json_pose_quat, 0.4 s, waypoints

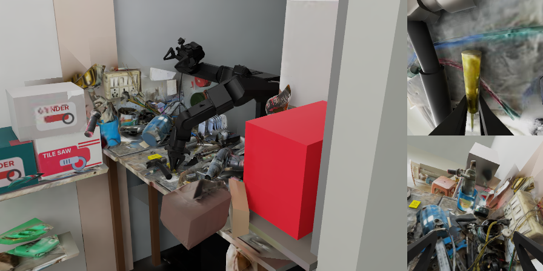R 341 -299 392, 93 1 -36, 12 -95 30, 99. L 614 185 18, 24 -5 -97, -96 17 -24, 14. Camera 1378 1548 740, -53 -78 -34, -83 56 0
{"right": {"position": [0.341, -0.299, 0.392], "rotation": [0.091, 0.814, 0.138, 0.556], "gripper": 0.099}, "left": {"position": [0.614, 0.185, 0.018], "rotation": [0.077, -0.639, 0.760, -0.097], "gripper": 0.014}}

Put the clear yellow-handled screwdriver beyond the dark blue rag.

{"left": {"position": [0.615, 0.185, 0.018], "rotation": [0.075, -0.638, 0.760, -0.095], "gripper": 0.026}}
